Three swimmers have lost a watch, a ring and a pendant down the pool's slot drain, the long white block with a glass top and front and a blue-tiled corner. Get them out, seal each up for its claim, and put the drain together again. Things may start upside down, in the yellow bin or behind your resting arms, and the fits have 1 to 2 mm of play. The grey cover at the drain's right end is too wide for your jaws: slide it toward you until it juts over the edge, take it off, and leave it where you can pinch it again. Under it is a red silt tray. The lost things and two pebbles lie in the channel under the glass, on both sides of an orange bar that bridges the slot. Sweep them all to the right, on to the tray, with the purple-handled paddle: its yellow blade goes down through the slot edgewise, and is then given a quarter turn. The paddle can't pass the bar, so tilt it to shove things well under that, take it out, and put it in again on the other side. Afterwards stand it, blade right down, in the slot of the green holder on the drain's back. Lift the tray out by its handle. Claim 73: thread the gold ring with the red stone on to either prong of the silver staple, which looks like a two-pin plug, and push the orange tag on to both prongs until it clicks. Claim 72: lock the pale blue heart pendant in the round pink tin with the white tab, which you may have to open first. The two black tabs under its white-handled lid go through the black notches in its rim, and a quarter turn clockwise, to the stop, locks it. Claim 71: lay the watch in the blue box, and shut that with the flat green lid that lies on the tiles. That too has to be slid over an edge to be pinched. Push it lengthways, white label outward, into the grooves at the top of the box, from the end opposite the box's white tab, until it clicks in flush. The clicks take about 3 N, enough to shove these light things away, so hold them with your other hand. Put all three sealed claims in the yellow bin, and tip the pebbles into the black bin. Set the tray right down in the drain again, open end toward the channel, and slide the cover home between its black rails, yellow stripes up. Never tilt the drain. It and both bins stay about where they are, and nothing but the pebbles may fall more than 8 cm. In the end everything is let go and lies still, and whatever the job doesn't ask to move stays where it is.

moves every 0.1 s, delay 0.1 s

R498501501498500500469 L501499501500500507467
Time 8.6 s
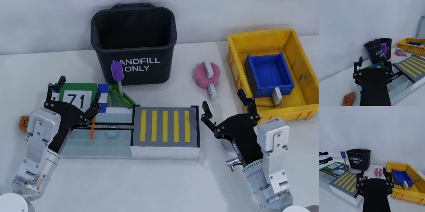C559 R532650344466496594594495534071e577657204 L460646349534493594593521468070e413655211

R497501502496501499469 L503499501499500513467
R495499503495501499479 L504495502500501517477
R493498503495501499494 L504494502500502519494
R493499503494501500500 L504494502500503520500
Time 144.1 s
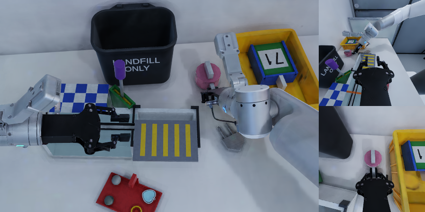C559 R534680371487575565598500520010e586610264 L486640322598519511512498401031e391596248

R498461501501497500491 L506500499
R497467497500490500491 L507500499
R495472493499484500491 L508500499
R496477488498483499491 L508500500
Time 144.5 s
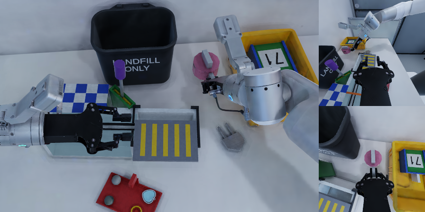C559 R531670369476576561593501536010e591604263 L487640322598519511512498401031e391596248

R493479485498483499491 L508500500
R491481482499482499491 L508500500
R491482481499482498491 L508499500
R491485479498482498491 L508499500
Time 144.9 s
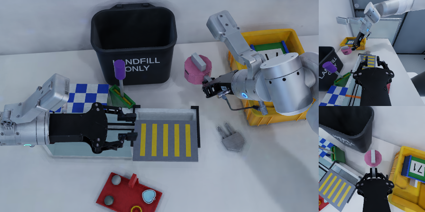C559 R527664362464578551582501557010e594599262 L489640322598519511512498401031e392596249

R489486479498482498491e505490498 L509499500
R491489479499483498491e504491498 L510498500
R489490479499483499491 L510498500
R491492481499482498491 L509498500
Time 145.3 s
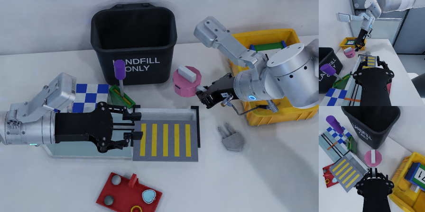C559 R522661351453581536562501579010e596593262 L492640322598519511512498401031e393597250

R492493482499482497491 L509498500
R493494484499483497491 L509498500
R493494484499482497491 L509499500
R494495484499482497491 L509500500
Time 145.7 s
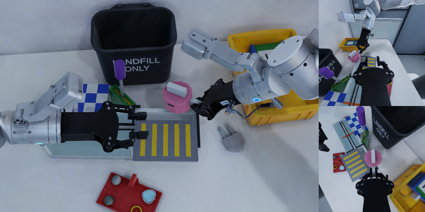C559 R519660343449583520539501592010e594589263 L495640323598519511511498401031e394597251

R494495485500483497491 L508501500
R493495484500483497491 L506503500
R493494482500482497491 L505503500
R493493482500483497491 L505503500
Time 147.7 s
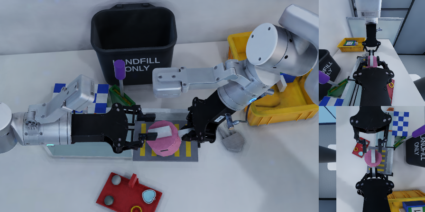C559 R513656326453588494490502599010e589581266 L498642323598519511511498401031e396598252

R499498501 L502500499
R499498501 L502500499
R499498501
R499498501
R499498501
R499498501
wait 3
L504505502501500499500
L507509503
L507512503500501499500
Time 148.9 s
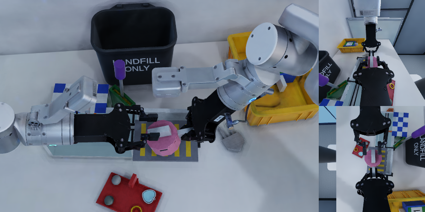C559 R513655326453588494490501599010e589581266 L500644323598517510510499401031e398599253

L504508503
L504507502
L504506501
L504506501
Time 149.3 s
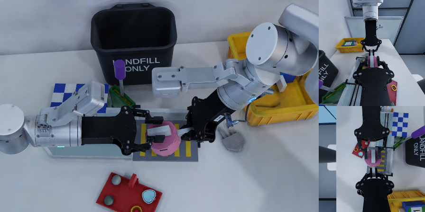C559 R513655326453588494490501599010e589581266 L502646324598517509510499400031e400601255

L503507502
L503507502
L502505501
L500503501
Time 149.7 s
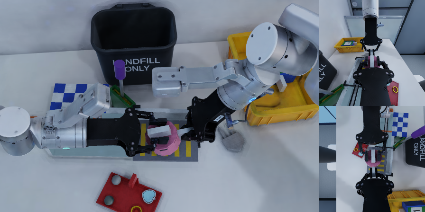C559 R513655326453588494490501599010e589581266 L503648324598517510510499400031e401602256

L499501501
hold
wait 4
L499501500500500500468
L499501500500500500468
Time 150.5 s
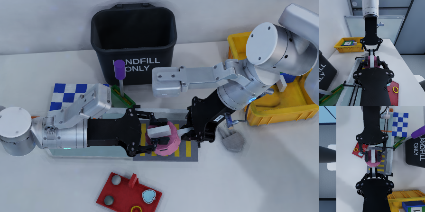C559 R513655326453588494490501599010e589581266 L503648324598517510510499400021e402602256

L499501501500500500479
L499500500500500500488
L500500500500500500488
L500500500500500500488
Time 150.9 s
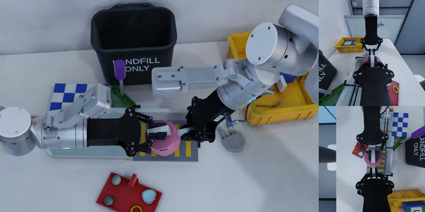C559 R513655327453588496492501600010e591581265 L503649325598517512512499401012e400602254

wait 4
R500501498502506500491 L500500500499494500490
R500501495504512500491 L500500501497488500490
R500500491504514501491 L499499497495486499490
R500499490504516501491 L499499497495485499490
R500500490504517501491 L499500497495484500490
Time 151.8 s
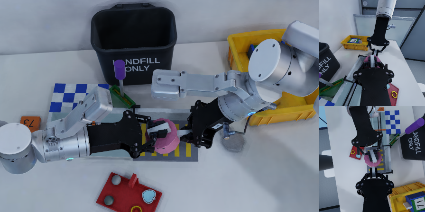C559 R513655325454588512514494599010e597582260 L503648326593518533534493406012e395601251

R500501489504516501491 L500501496495484500490
R499502490504516501491 L499501496495484499490
R498502491504516500491 L499501496495484499490
R499503493502509500491 L500502496496491500490
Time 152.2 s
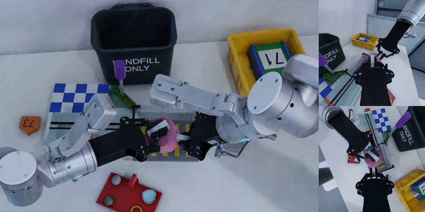C559 R512655322458586527535489593010e602586257 L502648326584519551554489416012e391601247

R499503493502509500491 L500502496496492500490e496506494
R499502494503514501491 L499501499496486500490e497508495
R499503494502509500491 L500502496497491499490
R499504494502509500491 L500503496496492499490
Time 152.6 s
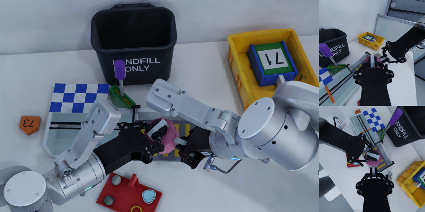C559 R511655320462585536550486586010e604591255 L502648326575522563566484426012e390602246

R498502496504513500491 L499501499496487499490
R500503496503508500491e500501500 L501502497497492500490
R501503498e500494500 L502503497
R502500501
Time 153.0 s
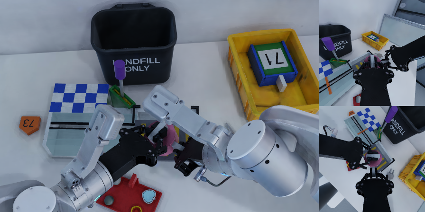C559 R511656319465584542557484580010e604593255 L502649326569524569573482433012e390603246

hold
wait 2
L500499500498498501490
L500498500497496501490
L500497500497494501490
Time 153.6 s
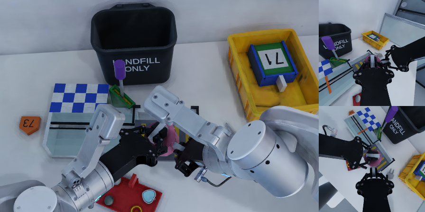C559 R511656319465584542557483580010e604592255 L501649326567526570575481436012e391603246

L500497500498494501490
L501497500499496501490
L500497500499496500490
L500494499500499500490
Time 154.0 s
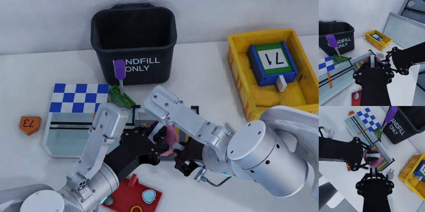C559 R511656319465584542557483580010e604592255 L501648326561528574579481442012e391602247

L499492499501502500490
L499493499
L500496499
hold
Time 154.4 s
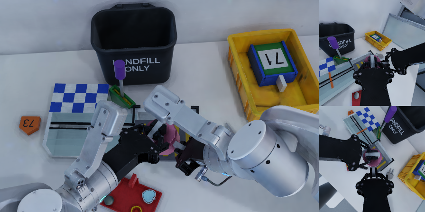C559 R511656319466584543558483580010e604592255 L501647326562528573578481441012e391602247

R498500498
R498500498
R498500498
R499500498
R499500498
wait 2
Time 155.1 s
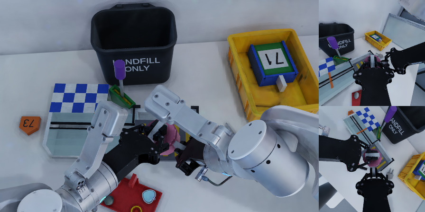C559 R511656319466584542557483580010e604592255 L501646326562528573578481441012e390601246

hold
L489489498500501502490
L479479496499502504490
L483480499
Re499490502 L482498497501500502490
Re498488502 L477516491500501503490
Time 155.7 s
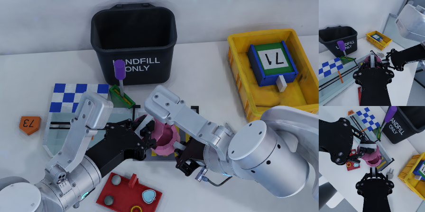C559 R511656319465584542558484580010e604591255 L493642324562531572578485439012e384597240

L469523490499501504490
L479517493499501503490
L480517493499500503490
L477521490499501503490
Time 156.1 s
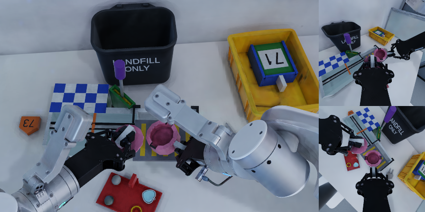C559 R511656319466584543558483580010e604589255 L485647322562533571577489438012e380597234

Re498491502 L470526489498501503490
Re498489502 L479519493e492506484
R506498503500500501491 L478518494499500502490e493506484
R510497505500500503491 L475520491499501503490
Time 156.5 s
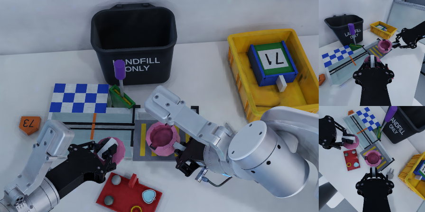C559 R511656319464583542557485581010e605587254 L475656318562537569576491436012e377598227

R515498507500501504491 L467524491499500504490
R512499505500502503491 L478517494
R512499505499502502491 L478517494499500502490
R513499505499501503491 L474518491499501503490
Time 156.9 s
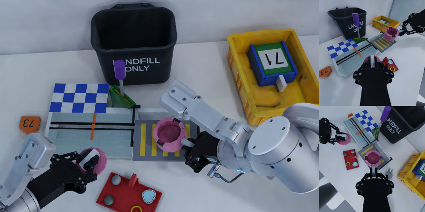C559 R515655320460582541558488580010e608587250 L465662316562539568576494435012e374598221

R516499507500501504491 L466524490499500504490
R512500505500501503491 L479516494
R514500505500501503491 L482519494499500503490
R515499506500501504491 L483521493499502504490
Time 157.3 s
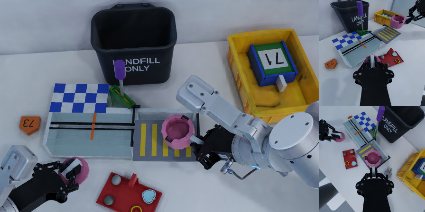C559 R519654321456580541558491581010e611587247 L458667314561541568575497434012e373598217

R517500506499502504491 L481522493498501504490
R516500505499501504491 L488519496
R516500506499501504491 L494518497
R516500506499502504491 L497518497499501501490
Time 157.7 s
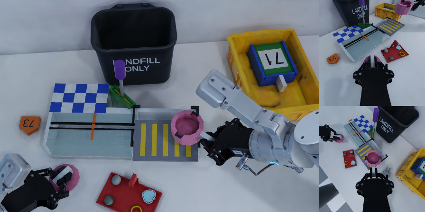C559 R524653323451577541560495580010e614587243 L452675312559544568575499434012e373598216

R511501504 L500513497
R510502503500501502491 L500510498
R508501503 L501510499
R511502503499501502491 L501510499
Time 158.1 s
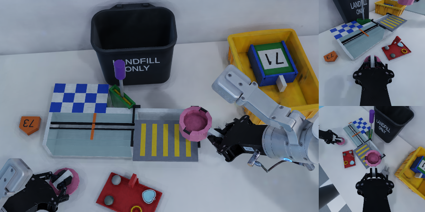C559 R528653324449575541560497580010e616587240 L451678312559545567575500434012e373599218

R509501503 L501510498
R511502504499501502491 L501510498
R508501503 L501509499
R507502502 L501506499e501506499
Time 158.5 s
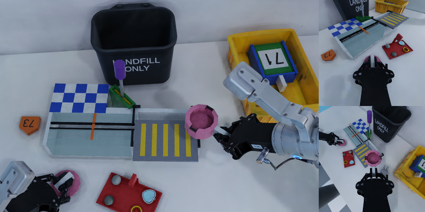C559 R531652325446574541560500580010e617587239 L452681312560545567575500433012e374601219

R503502501 L500504499e500505498
R502502500 L499503499
R502502500 L499503499
R502502500 L499502499
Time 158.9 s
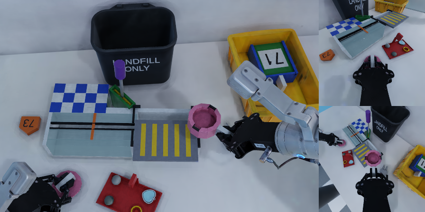C559 R531652325447574541561500579010e617587238 L452681312560545567575500433012e374602219

R502502500 L499502499
R501502500 L499502499
L500502499
L500502499
L499502499
L499502499
L500502499
L500502499
L500502499500500500518
L500502499500500500518
L499502499500500500516
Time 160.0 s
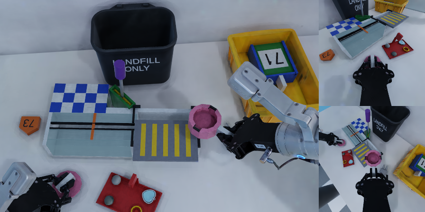C559 R531653325447574541561500579010e617587238 L452682312560544567575500433027e374602219

L499501500500500500505
hold
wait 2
L500488499499500501500
L501474499
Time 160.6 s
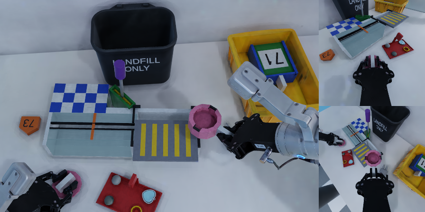C559 R531653325447574541561500579010e617587238 L452680311559546566575499434029e373600218

L510468498494498505500
L517472495489497509500
L529473493488498510500
L532478493488497511500
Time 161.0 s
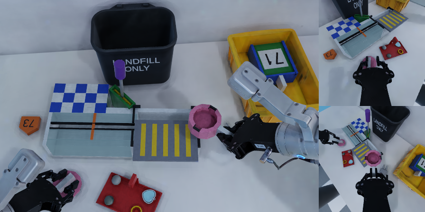C559 R531653325447574541561500579010e617587238 L455672309549562561579499438029e373597219

L539483491488498510500
L541487490488498509500
L530491493493500506500
L529489492493499506500e517503532
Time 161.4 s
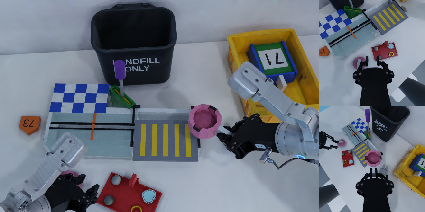C559 R531653325447574541561500579010e617587238 L468668305538577551581499442029e379595231

L528490489488495508500e524502539
L528490492493499505500
L520491494497498503500
L514493490496495503500
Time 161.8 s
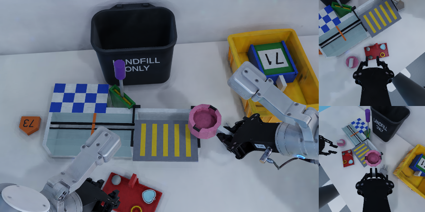C559 R531653325447574541561500579010e617587238 L476666300526587543586499449029e386595242

L518490489497497502500
L515491491498498501500
L510494494499498501500
L507500496
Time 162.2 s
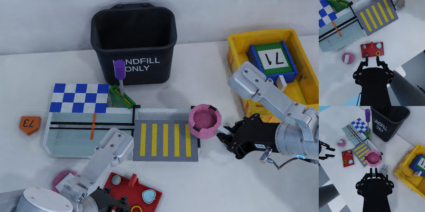C559 R531653325447574541561500579010e617587238 L480664297523588541588499453029e389594246

L506504497
L505507496500499500500
L504508494
L504508494
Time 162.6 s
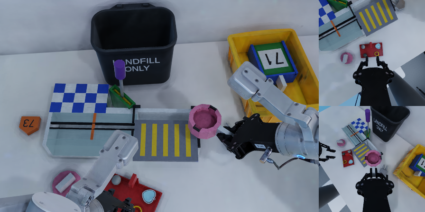C559 R531653325447574541561500579010e617587238 L482665296522588542589499454029e391595248

L504508495500499500500
L503505496
L503503496
L501501498
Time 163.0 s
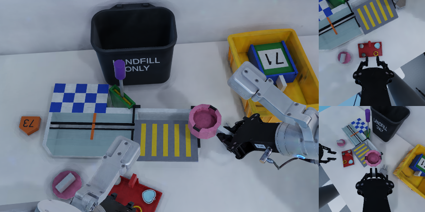C559 R531653325447574541561500579010e617587238 L482667295522588542589499455029e392596248

L501501498
L501501498
L501501498
L501501498
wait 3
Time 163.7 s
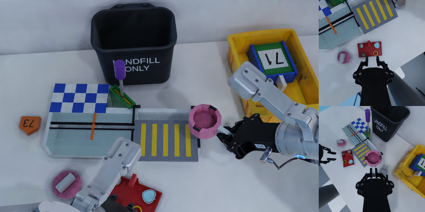C559 R531653325447574541561500579010e617587238 L483667295522588543590499456030e393597250

hold
L513507504501497497508
L526513508502494493508
L520512504501496494506
L520509508501493497500
L522507515503489498500
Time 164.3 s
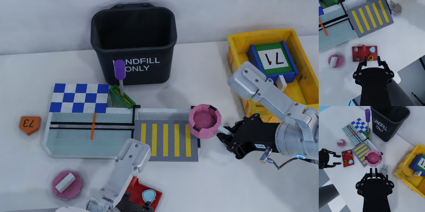C559 R531653325447574541561500579010e617587238 L490671298523585547593494464037e398601253

L523506511502492498500
L509508510501490501500
L500510512501486504500e527499517
L500513508501488504500e524495515
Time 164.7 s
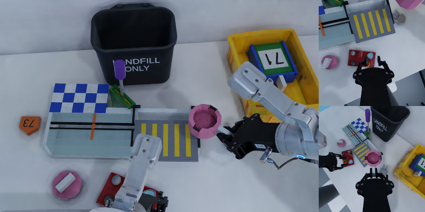C559 R531653325447574541561500579010e617587238 L495675302513584553598497481037e408604259

L499511507501493504500
L498509505500496503500
L498506503500497502500
L499506501e506490505
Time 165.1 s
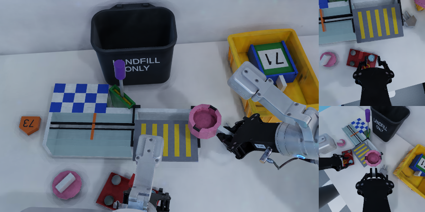C559 R531653325447574541561500579010e617587238 L495679304507584553599500487037e413603262

L499507502e505487505
L499505505
L499506504
L500506503
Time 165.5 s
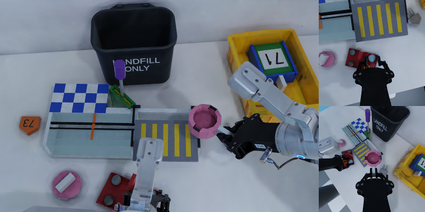C559 R531653325447574541561500579010e617587238 L495681304506584554599501487037e415601263

L500504501e502495502
Le502494502
L499498503
L500498502
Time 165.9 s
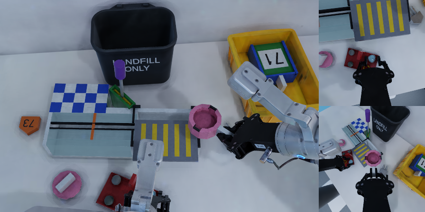C559 R531653325447574541561500579010e617587238 L495682304506584554599501487037e416601263

L500499502
L499499502
L499499502
L500499502
L500499502
L499499502
L499499502
L500499502
L500499502
L499501504
L498503506501498499500
L498504505
L499506502
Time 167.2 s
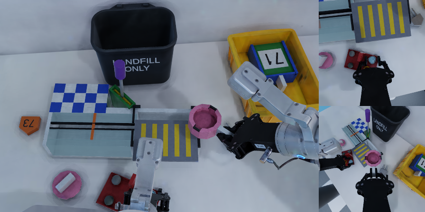C559 R531653325447574541561500579010e617587238 L495683305506584554599500489037e416601264

L500503501e503495502
Le503494502
L497498503
L495499503
